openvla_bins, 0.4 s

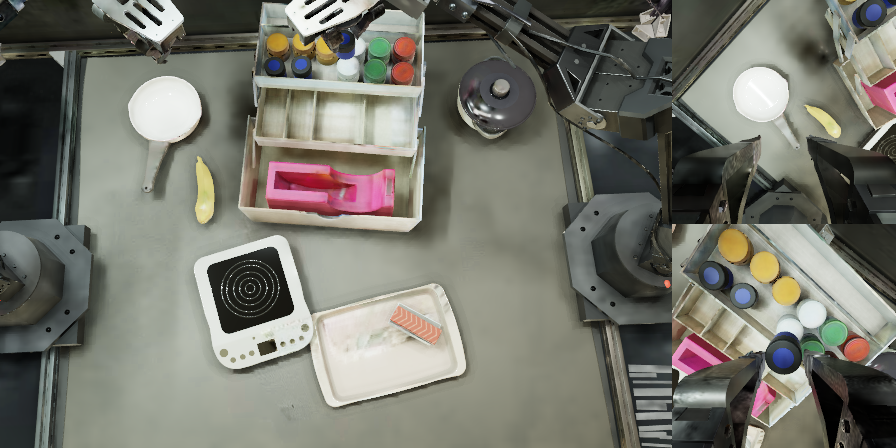R 11 -247 796, -4 18 98, 81 -57 14, 30. L -244 -231 779, 2 25 97, 77 61 -18, 38. Camera 943, 0 -27 -96

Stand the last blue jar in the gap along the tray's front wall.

121 134 156 127 126 121 78 128 128 127 128 127 128 144
